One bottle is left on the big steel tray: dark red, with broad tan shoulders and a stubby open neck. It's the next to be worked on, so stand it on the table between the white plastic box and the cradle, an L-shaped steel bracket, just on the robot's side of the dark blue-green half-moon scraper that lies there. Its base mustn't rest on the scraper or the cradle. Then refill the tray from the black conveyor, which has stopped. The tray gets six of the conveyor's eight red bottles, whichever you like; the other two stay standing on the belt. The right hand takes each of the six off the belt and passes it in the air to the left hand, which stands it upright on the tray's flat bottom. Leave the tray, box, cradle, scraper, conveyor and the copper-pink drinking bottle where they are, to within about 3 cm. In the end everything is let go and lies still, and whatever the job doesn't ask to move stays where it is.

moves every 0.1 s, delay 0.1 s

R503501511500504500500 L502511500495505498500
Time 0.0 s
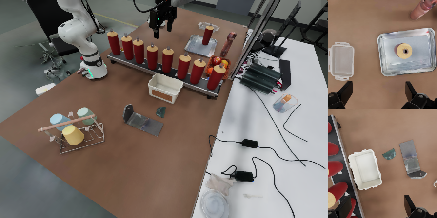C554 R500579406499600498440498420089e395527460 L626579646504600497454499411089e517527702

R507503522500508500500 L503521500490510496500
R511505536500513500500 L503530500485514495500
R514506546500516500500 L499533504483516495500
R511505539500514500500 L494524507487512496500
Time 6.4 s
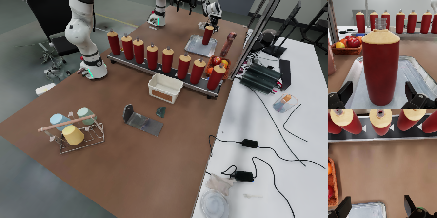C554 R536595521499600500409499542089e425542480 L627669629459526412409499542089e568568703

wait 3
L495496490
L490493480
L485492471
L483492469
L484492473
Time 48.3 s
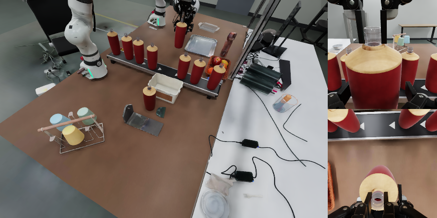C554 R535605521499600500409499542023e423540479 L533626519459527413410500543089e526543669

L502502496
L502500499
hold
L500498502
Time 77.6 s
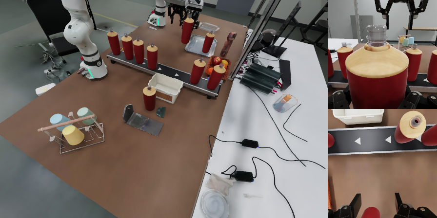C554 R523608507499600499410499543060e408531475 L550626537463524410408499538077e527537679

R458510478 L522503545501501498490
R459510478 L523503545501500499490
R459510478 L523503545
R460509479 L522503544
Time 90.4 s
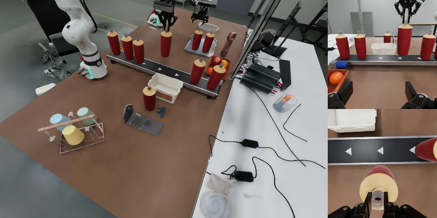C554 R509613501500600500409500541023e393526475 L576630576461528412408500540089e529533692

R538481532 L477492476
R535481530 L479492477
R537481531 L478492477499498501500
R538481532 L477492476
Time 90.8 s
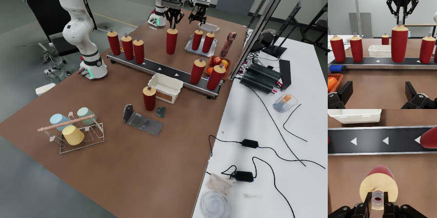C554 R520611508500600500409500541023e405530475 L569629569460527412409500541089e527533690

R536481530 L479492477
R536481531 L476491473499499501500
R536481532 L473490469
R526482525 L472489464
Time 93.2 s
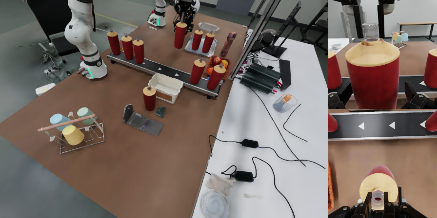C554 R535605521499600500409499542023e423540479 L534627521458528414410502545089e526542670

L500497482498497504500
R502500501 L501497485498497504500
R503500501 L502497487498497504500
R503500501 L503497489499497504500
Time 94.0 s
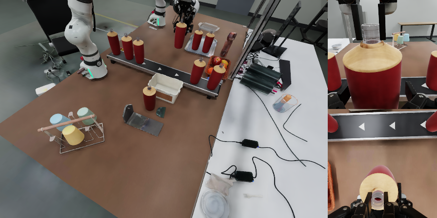C554 R535605520500600500409500542023e423540479 L533627518459528413410502544089e526544668

L503499495
L503499497
L503499499
L502499501
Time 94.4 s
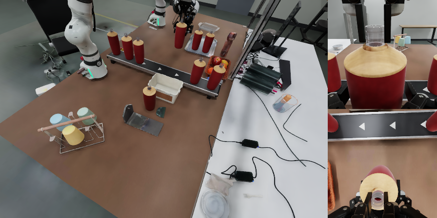C554 R535605521500600500409500542023e423540479 L533626516459526413409499542089e527545667

L501499502
L501499502
L500499502
L499500502
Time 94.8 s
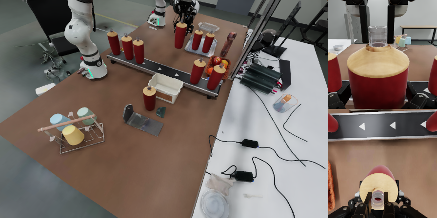C554 R535605521500600500409500542023e423540479 L534626516459526412409499542089e528545667

L499500502
L499500502
L499500502
L499500502
L499500502
L499500502500500499460
L499500502500500499460
L499500502500500499460
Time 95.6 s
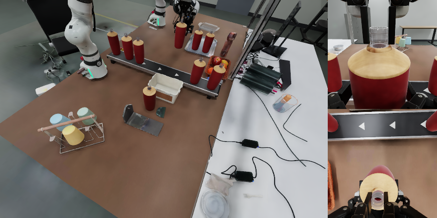C554 R535606521500600500409500542023e423540479 L534626516459526412409499542082e528545667

L499500502500500499460
L499500502500500499460
L499500502500500499460
hold
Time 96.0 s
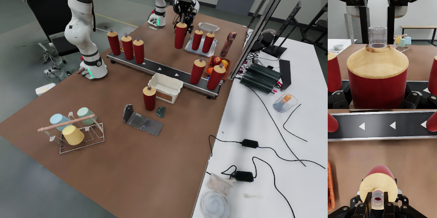C554 R535606521500600500409500542023e423540479 L534626516459526412409499542077e528545667

hold
hold
hold
hold
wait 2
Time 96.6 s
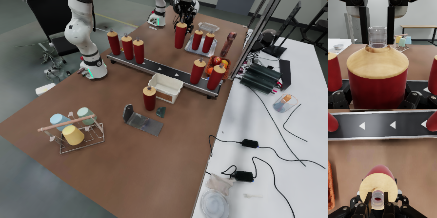C554 R535606521500600500409500542023e423540479 L534626517459526412409499542077e527544668

hold
R500500499500501500537
R500500499500501500537
R500500499500501500537
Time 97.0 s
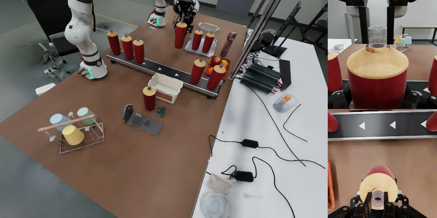C554 R535605521500600500409500542027e423540479 L534626517460527412409500542077e527544668

R499502499500501500529 L499498498
R496507499500500502516 L501492495
R494509499 L503489493
R495508499 L503489494
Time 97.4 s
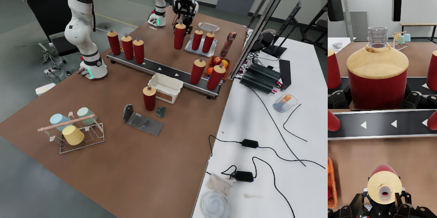C554 R536604521501600501409501542060e423540479 L533629518459528413409500542077e527544668

R496506499 L503490494
R496504499 L502493496
R497501499 L501497498
R497500499
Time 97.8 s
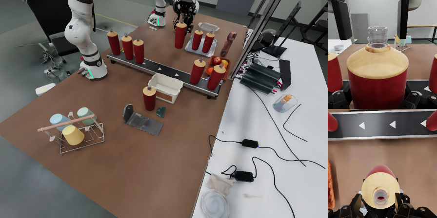C554 R536606521499600500409499542060e424541479 L534626517460527412409501542077e527544668

R498499499
R498499499
R495495489 L507501513
R492492478 L515500526
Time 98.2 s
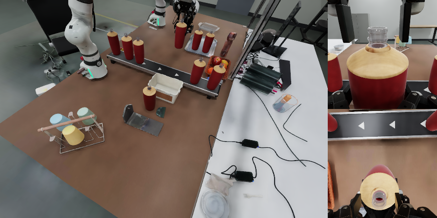C554 R536606521499600500409499542060e424541479 L534626517460526412409500542077e527544668

R492491477 L516500528
R496494470 L525497534
R501497466 L530494535500500499490
R505501465 L532492535
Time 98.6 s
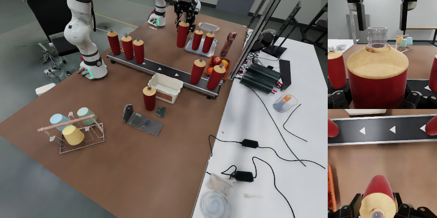C554 R535604514499600500410499543060e421539477 L540625521460525412409499541077e528543670

R510505464 L535492533501500499490
R514508465 L537492531
R516509467 L536493528
R519510468 L537493527
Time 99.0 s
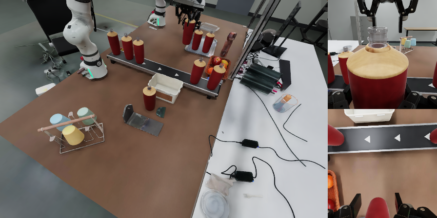C554 R536605503498600500410498544060e421538474 L552622528463524410408500538077e529541675

R522511469 L538493526
R524512471 L538492524502501499490
R526512470 L540491522
R528511470 L541490521
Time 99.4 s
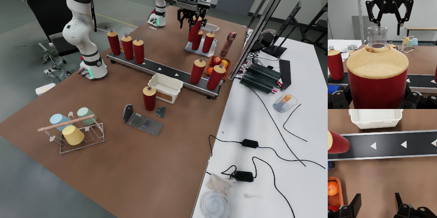C554 R539608492498600499410498544060e423539472 L564619534463525410408499538077e531540678

R529510471 L540490520
R530509470501498498500 L541491520501501499490
R531509469501498498500 L543491520
R531509469501498498500 L541493519
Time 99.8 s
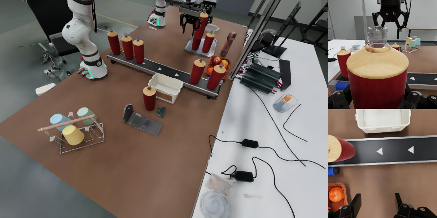C554 R543611482498600500410498544060e426542469 L576615540464525410407500537077e533540680

R532510468 L542494519501501500490
R531510467 L544495519
R530510468 L543497517
R530510467 L543499521501501500490
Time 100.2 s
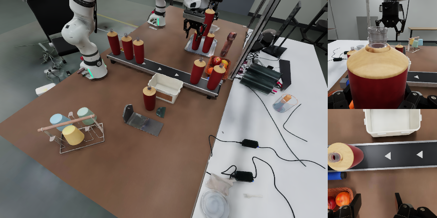C554 R549614472498600500410498544060e430546466 L589611546465525410407500536077e535540683

R529510466 L542500524
R527509467 L540502526
R527509466 L536503531501501500490
R527510465 L533504536
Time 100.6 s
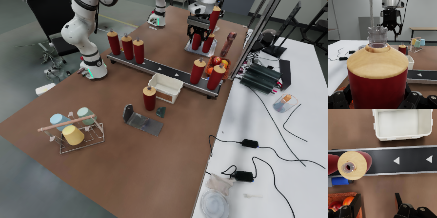C554 R555617463499600501410499544060e435551463 L600608553466525409406500535077e538541685

R527510465 L528506538
R527511465 L524507542
R527511464 L521506545
R526511465 L518506545
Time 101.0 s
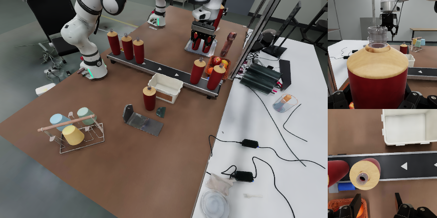C554 R559619453499600502410498543060e441560461 L609608563466524409406500535077e541541688

R521508474e529555497 L516506548
R517507483498499498500e521541500 L514506550
R513505493498499498500e512526502 L511506550
R508502501498498499500 L510506551
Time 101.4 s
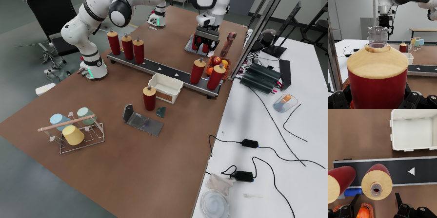C554 R564622445499600502410498544060e448571459 L616608576466524409406499535077e542541692

R505499503e505510503 L509507552
R504499501e503507502 L508508551
R505500498e502505500 L508516550
R506499498e500501499 L507524548
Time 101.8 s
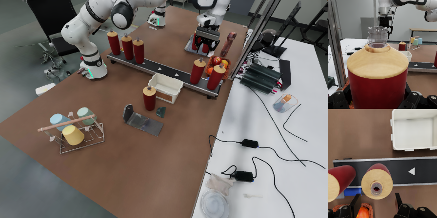C554 R564622446498600501409498542060e449575460 L621608589466524409406499535077e543541696

R504497498e498497497 L506528543
R502496497e497493497 L502539531
R500496498e495489496 L499548520
R499497499e494487497 L497554511
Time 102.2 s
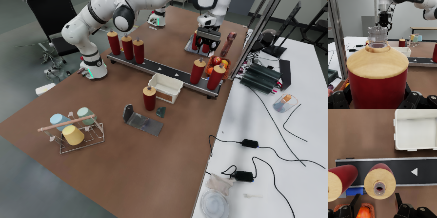C554 R566622446499600500409499542060e451578460 L624613600467525409406499534077e545541699

Re494486497 L496558505
Re494486497 L497559502
Re494486497 L498557500
Re494486497 L498557498
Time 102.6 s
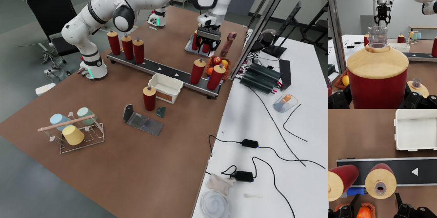C554 R566622446500600500409500542060e451578460 L623628601465525410406499535077e550546698

Re494486497 L498556495
R498500498e494486497 L498554494
R498500498e494486497 L499554493
R498500499e494486498 L500553493
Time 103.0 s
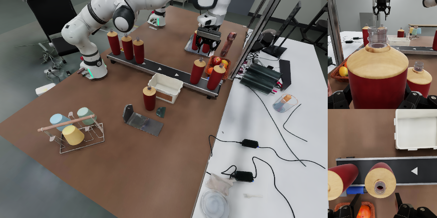C554 R566622446500600501409499542060e451578460 L621642600465526410407498536077e555551696

Re494486498 L501550493
Re495487498 L502539494
Re495488498 L503533495
Re496490498 L503528495
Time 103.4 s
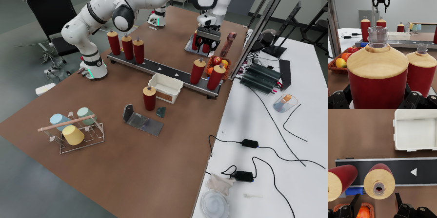C554 R565622446499600501409499541060e450577460 L621655599464526410407498536077e560557695

R502500500e496491498 L502525496
R502501500e497492498 L501523496
R502501500e497493498 L501522496
R502501500e497493498 L501518496
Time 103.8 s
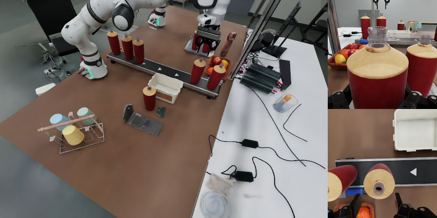C554 R565622446499600500409499542060e450576460 L621660598464526410407498537077e562561694

Re497493498 L501517497
Re497493498 L501517497
Re497493498 L500517497
Re497493498 L500518497
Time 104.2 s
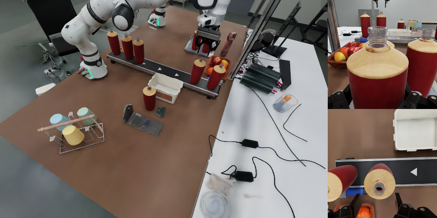C554 R565622446499600500409499542060e450576460 L621663598464527410407498537077e563563693

Re497493498 L500515497
R501499503e497493498 L500512497
R501499503e497493498 L501509497
R501499502e497493497 L500508497
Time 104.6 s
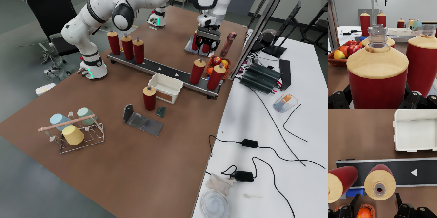C554 R565622445499600500409499542060e450576460 L621666598464527410407498537077e564564693

Re497493497 L500507498
Re497493497 L500505499
Re497493497 L501503500
R499502499e497493497 L501503501
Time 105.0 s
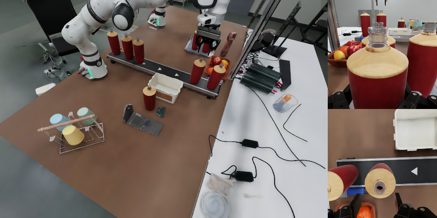C554 R565621446500600500409500543060e450576460 L621667597465526410407499537077e564565693

R500503500e497493497 L500503502
R500502500e496492497 L500503502
Re496492497 L500503502
Re496491497 L500503502
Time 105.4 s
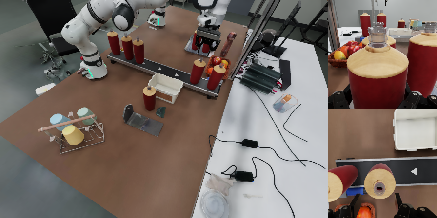C554 R565622446499600500410499543060e450577460 L621667597465526410407500536077e564565693

Re496490497 L500503502
Re495489497 L500503502
Re495489497 L500503502
R500500498e495489497 L500503502
